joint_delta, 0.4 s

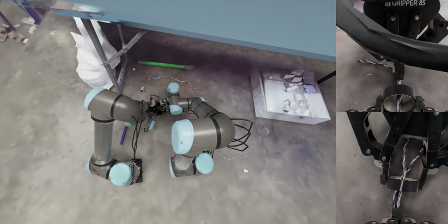R joints 90 -77 125 -138 -90 80, 457 -106 37, 1 0 -100, 98 18 1, 2. L joints 63 -50 129 -203 -136 -134, 455 -51 23, 3 -82 -57, -100 -4 0, 44. Camera -12 22 1068, 39 -9 -92, -12 -99 5

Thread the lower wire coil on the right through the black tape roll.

R508503498500500508498 L500500500500500500461
